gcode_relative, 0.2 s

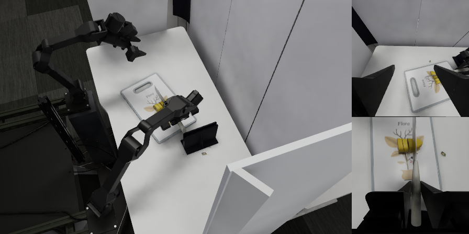R 420 7 73, -2 43 -90, 98 18 7, 16. L 353 297 276, 78 1 -63, 2 -100 1, 86. Camera 181 -699 1285, 17 50 -85, 95 -33 0

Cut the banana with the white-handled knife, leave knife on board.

T1 G91 G1 X-0.2 Y0.2 Z0.7 A0.0 B0.0 C0.0 S0.0
T2 G91 G1 X0.0 Y0.0 Z0.0 A0.0 B0.0 C0.0 S86.0
